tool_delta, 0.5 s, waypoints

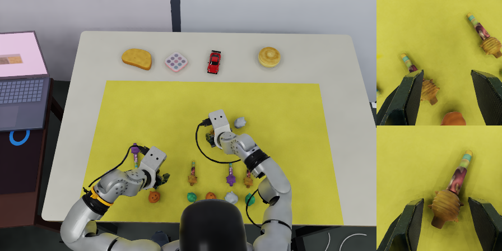R 92 957 423, -22 80 56, 93 1 36, 46. L -80 895 269, 39 81 43, 81 -9 -57, 45. Camera 972, 0 90 43, 100 0 0

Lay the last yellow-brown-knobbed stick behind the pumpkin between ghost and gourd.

R499500500500500500455 L506434498511484477501
